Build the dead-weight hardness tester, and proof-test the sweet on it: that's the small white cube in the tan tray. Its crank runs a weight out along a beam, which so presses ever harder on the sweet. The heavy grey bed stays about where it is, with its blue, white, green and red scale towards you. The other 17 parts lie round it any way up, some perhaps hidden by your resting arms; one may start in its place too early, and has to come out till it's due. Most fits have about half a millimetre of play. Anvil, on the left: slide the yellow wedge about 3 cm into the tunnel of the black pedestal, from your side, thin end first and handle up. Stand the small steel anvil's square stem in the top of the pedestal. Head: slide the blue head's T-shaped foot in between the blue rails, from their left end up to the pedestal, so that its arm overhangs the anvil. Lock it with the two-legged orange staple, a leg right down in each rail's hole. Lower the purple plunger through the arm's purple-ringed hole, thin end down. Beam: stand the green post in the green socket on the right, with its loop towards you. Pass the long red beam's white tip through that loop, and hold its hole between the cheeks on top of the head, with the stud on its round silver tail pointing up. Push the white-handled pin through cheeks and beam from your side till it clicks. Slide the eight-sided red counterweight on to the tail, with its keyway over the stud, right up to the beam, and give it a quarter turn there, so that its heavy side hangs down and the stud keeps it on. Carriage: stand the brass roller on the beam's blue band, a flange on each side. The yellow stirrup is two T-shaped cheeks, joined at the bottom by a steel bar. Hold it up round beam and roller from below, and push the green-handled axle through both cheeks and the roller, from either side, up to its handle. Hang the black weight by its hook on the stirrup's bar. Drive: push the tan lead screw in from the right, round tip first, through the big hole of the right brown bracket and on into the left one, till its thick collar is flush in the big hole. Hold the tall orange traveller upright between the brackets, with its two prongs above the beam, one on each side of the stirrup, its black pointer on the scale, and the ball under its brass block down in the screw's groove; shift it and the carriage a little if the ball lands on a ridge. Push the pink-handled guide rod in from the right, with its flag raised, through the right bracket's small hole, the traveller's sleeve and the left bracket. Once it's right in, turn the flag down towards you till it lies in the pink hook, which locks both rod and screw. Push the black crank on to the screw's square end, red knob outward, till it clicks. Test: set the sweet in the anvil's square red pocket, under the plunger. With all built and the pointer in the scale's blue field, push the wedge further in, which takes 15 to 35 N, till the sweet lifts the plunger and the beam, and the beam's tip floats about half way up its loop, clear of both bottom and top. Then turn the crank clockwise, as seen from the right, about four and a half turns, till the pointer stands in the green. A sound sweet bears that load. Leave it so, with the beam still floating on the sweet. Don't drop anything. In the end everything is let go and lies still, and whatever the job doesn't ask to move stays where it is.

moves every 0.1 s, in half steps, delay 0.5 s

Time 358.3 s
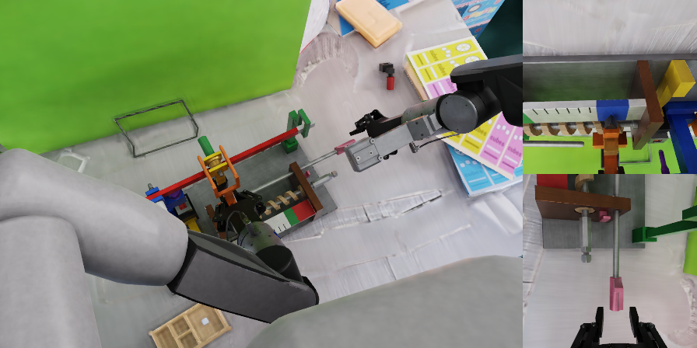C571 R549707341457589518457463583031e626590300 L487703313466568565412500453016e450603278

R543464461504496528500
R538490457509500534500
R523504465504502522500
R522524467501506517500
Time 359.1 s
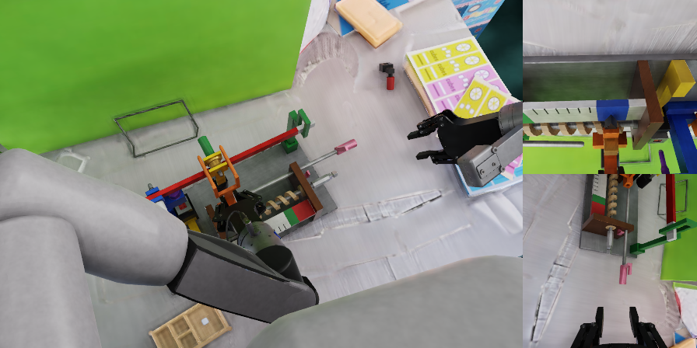C571 R568686329434574513458450575031e648607256 L487703313466568565412500453016e450603278

R501552482492500519500e486542506
R486546504490498512500e485540535
R466526538490494505500
R456518550484488497500
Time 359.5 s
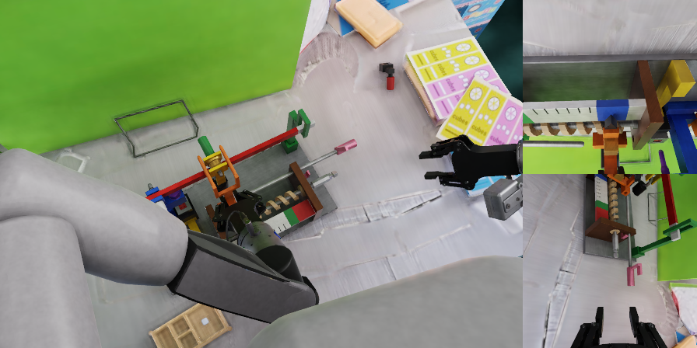C571 R573694321423562518469440574031e647615246 L487703313466568565412500453016e450603278

R460506549490488497500
R459502553491490495500
R455506553485490494500
R448498562488490497500
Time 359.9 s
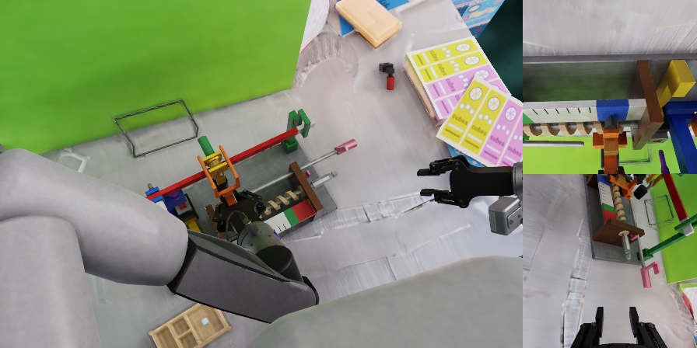C571 R571704320418555514475444579031e644622249 L487703313466568565412500453016e450603278

R460494549494492498500
R465496540494494498500
R471502533492494498500
R470500531494494500500
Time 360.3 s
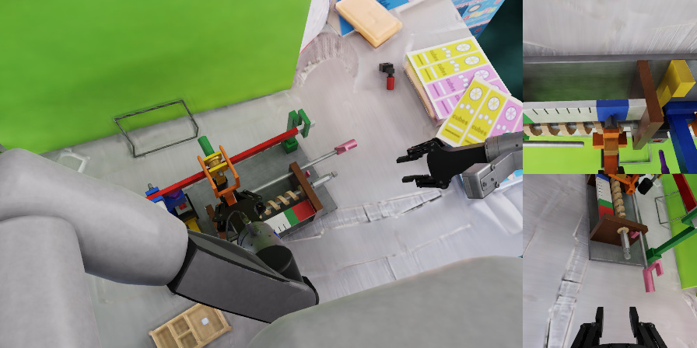C571 R564707329420561501466455583031e639629262 L487703313466568565412500453016e450603278

R476498524496494499500e477498543
R480498519496496499500e487490538
R490500514497496497500
R490502512497496497500
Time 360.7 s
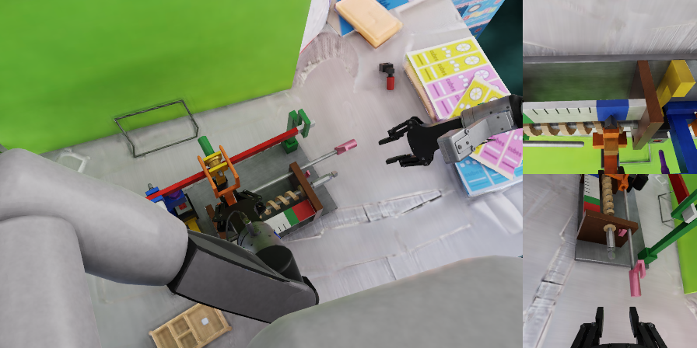C571 R558708337422562493462461584031e631635272 L487703313466568565412500453016e450603278

R487502509
R487500509498496499500e491490524
R490502505e492486527
R496500507499496498500
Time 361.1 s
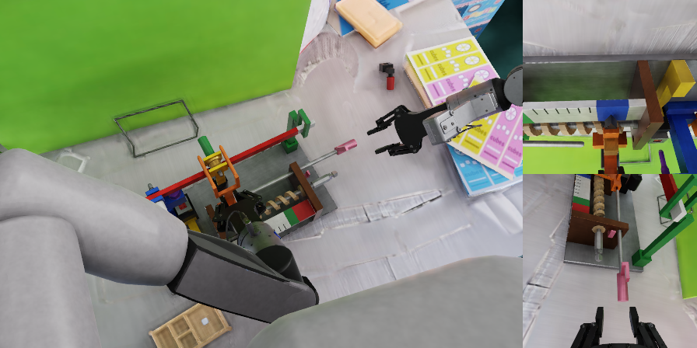C571 R555708342423563489459465584031e626636279 L487703313466568565412500453016e450603278

hold
hold
R499502496
R499502496
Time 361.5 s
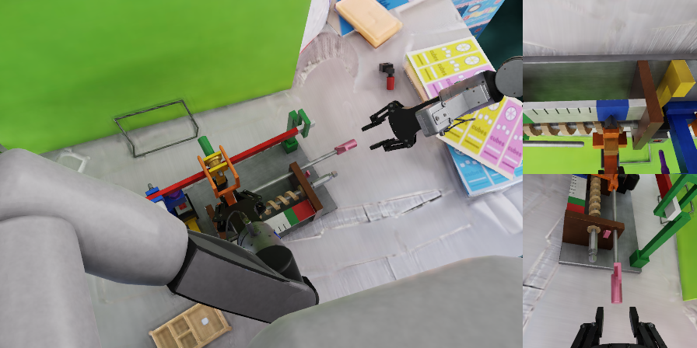C571 R552709344424563487458467584031e624636283 L487703313466568565412500453016e450603278

R499500498
R497500497
R497500495
hold
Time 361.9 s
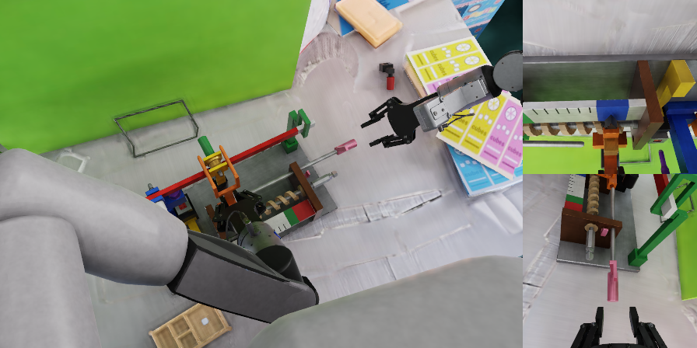C571 R552708345424564486457467584031e623635285 L487703313466568565412500453016e450603278

hold
hold
hold
hold
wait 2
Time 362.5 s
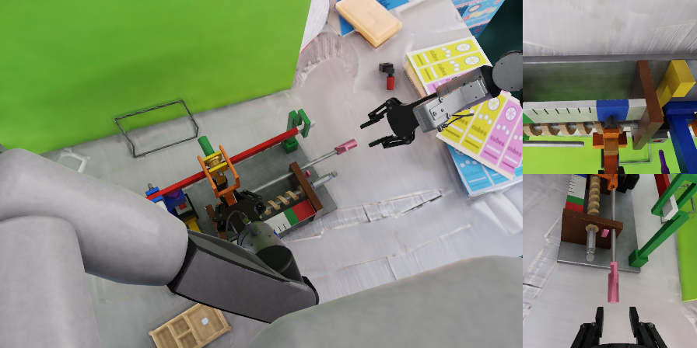C571 R552708344424564486457467584031e622636285 L487703313466568565412500453016e450603278

R487514496
R475524493
R474524490
R479520494
R481518494e495498509
R483516495e497494510
R490510499
R491506502
R487508500
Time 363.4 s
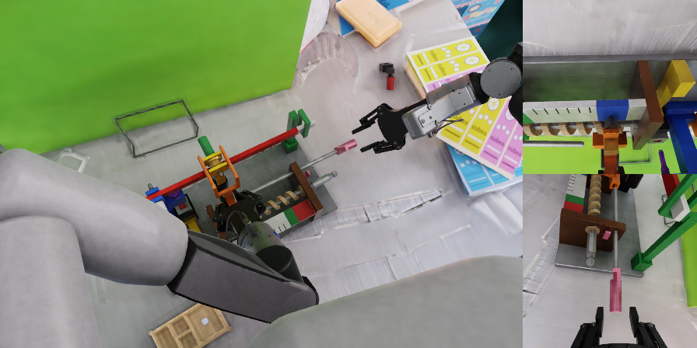C571 R548713343424564486457467584031e621637285 L487703313466568565412500453016e450603278

R487508500
R487508500
R491506502
R495502503502500501470
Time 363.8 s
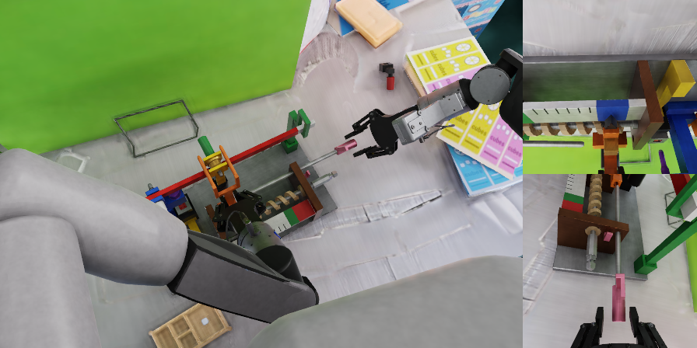C571 R545715342424564486457467584031e620637286 L487703313466568565412500453016e450603278

R497500503502500501470
R498500501500500500483
R498500499500500500485
R498500499500500500485
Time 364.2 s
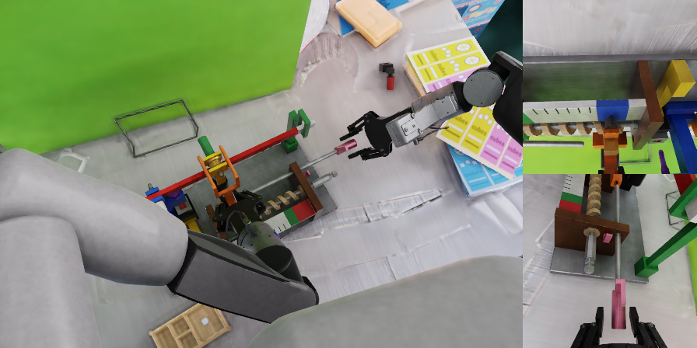C571 R543717342424564485457467584031e619638286 L487703313466568565412500453016e450603278

R498500499500500500485
hold
hold
hold
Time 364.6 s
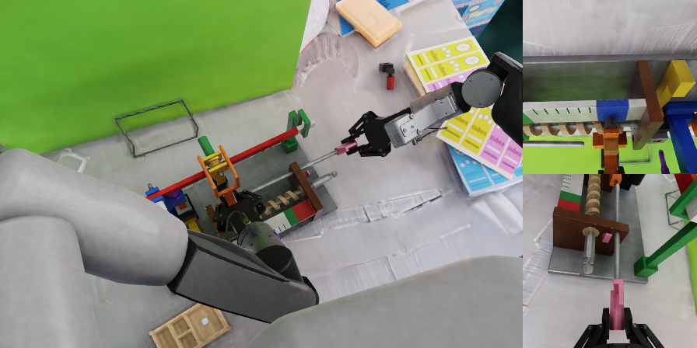C571 R543717342424564486457467584016e618638287 L487703313466568565412500453016e450603278

hold
R500496500488498490490
R501492498479498479490
R498492499475496478490
R498494499472498481490
R498496499484498489490e481484530
R498498501e497484516
R505498504
R503498503
hold
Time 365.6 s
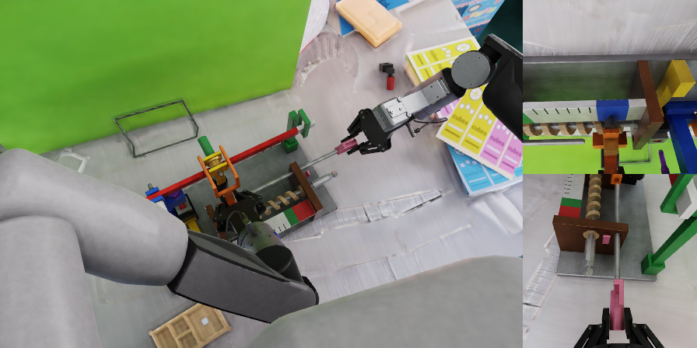C571 R543716341434570473453490588016e615637291 L487703313466568565412500453016e450603278

hold
hold
R499500502511500505490
R498500501519500512490
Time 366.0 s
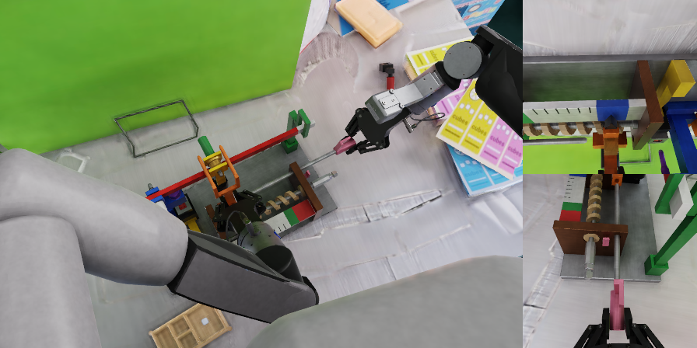C571 R542716341435571472452491587016e613636293 L487703313466568565412500453016e450603278

R499500498523502513490
R499500498523502513490
R495500494518500510490e527488485
R492500493512500508490e517490492
R490500493505498504490
R492500491
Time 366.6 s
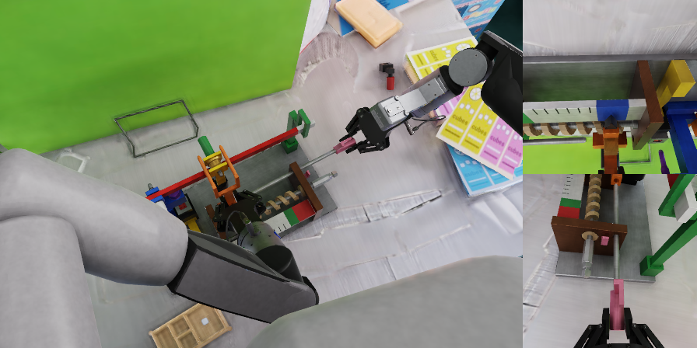C571 R542716342431569480453478586016e617635291 L487703313466568565412500453016e450603278

R492500493
R493500494
R495500496
R497500497
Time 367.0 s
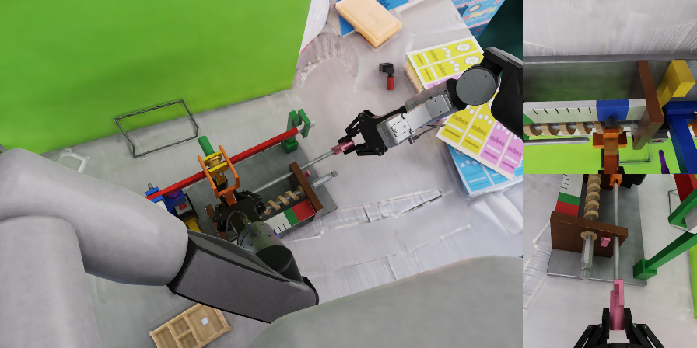C571 R541716342427567487455467583016e621634288 L487703313466568565412500453016e450603278

R497500497
R497500497
R497500497
R497500497
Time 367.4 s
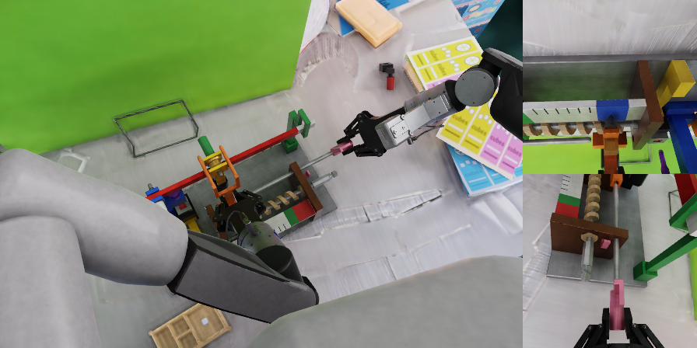C571 R540716341427567487455467583016e621634288 L487703313466568565412500453016e450603278

R497500497
R497500497
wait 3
R497500497
R493500494
R492500493
R493500494
R495500496
R493500496
R492500493
R490500493
R493500496
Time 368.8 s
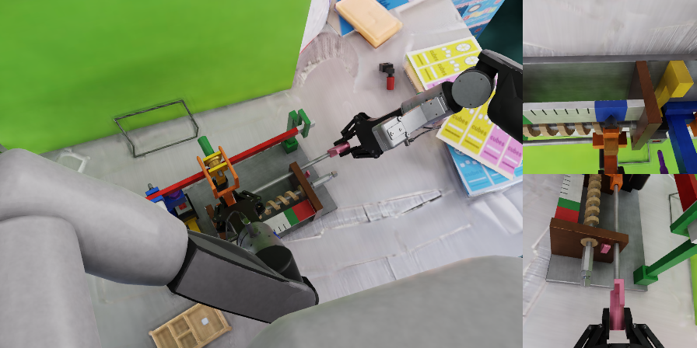C571 R539715340427567487455467583016e621634288 L486703313465568565412500453016e450603278

R495500496
R495500496
R497500497
R497500497
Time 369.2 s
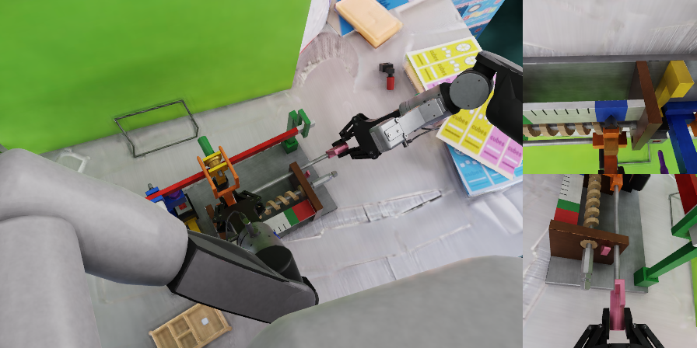C571 R538716340427567487455467583016e621634288 L487703313466568565412500453016e450603278

R497500497
R497500497
R497500497
R497500497
R497500497
R497500497
R497500497
R497500497
R497500497
R497500497
R497500497
R497500497
R497500497
R497498497
R495496494
R495496494
R495496496
R494496498
R492498498
R492498498
R494500498
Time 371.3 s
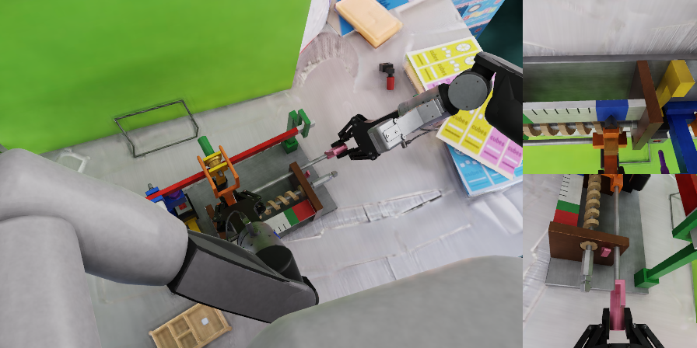C571 R538716340427567487455467583016e621634288 L487703313466568565412500453016e450603278

R498502499
R501502498
R501500496
R503498497
R503498497
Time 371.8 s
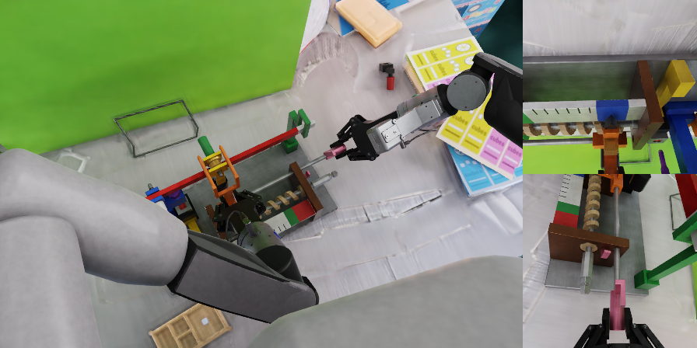C571 R537716339427567487455467583016e621634288 L487703313466568565412500453016e450603278

R503496497
R502496499
R502496501
R501498502
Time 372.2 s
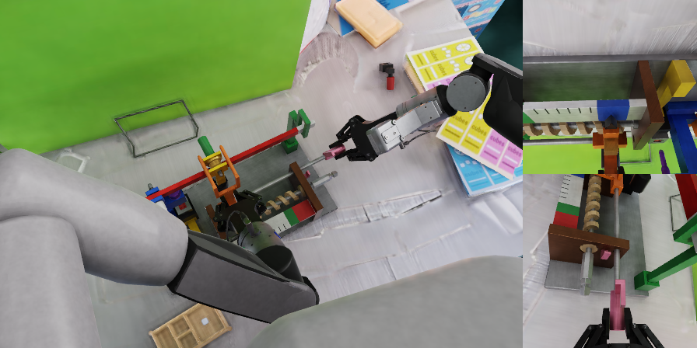C571 R537716339427567487455467583016e621634288 L487703313466568565412500453016e450603278

hold
R503498503
hold
hold
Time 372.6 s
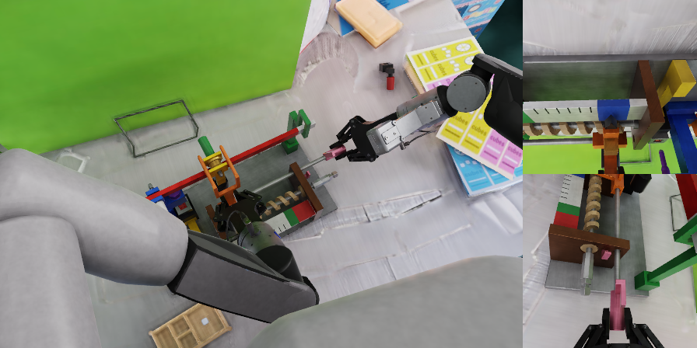C571 R537716339427567487455467583016e621634288 L487703313466568565412500453016e450603278

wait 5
R499500502
R495500503
R492500500
R490500499
R492500500
R490500497
R488500497
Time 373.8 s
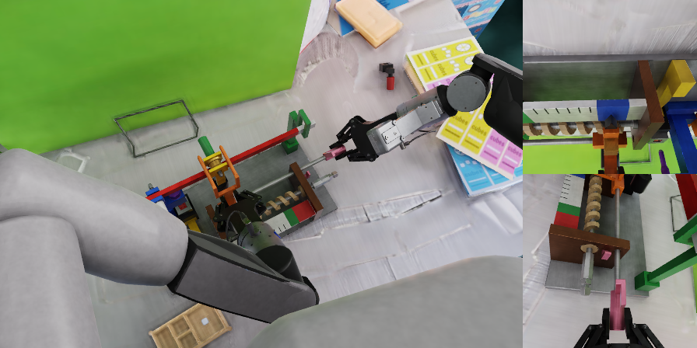C571 R536716339427567486455467583016e621634288 L487703313466568565412500453016e450603278

R488500497
R488500497
R488500497
R488500497
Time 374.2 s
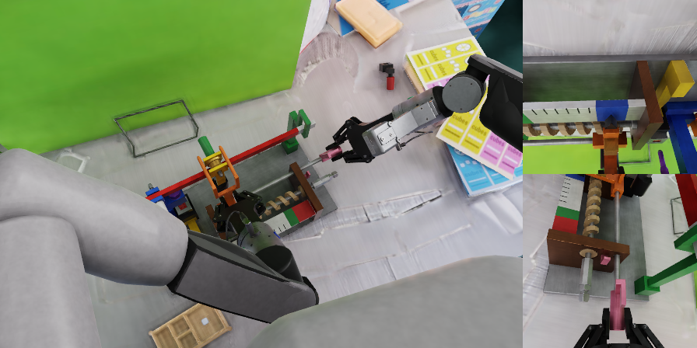C571 R535716338427567486454467583016e621635288 L487703313466568565412500453016e450603278

R488500497
R488500497
R488500497
R487500496
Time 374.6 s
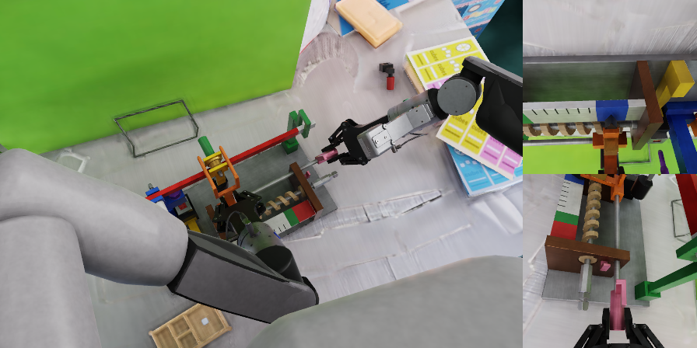C571 R532716337427567486454467583016e621635288 L487703313466568565412500453016e450603278

R487500496
R500500500
R500500500
hold
